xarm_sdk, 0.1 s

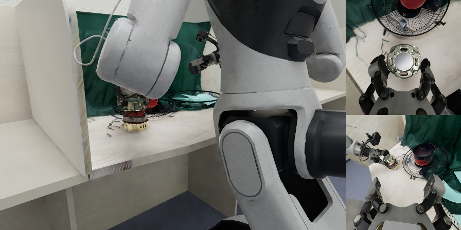R 359 -103 220, 53 78 -33, 74 -62 -26, 119. L 374 156 100, 55 -39 -74, -58 -82 0, 88. Camera -380 590 298, 74 -61 -27, -63 -77 1
right.set_servo_cartesian([359.5, -103.2, 220.4, -141.9, -65.0, 14.6])
right.set_gripper_position(842)
left.set_servo_cartesian([373.7, 156.1, 100.5, -179.8, -42.2, -35.3])
left.set_gripper_position(619)

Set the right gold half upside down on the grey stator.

right.set_gripper_position(848)
left.set_servo_cartesian([372.0, 157.1, 87.4, -180.1, -42.1, -35.2])
left.set_gripper_position(465)
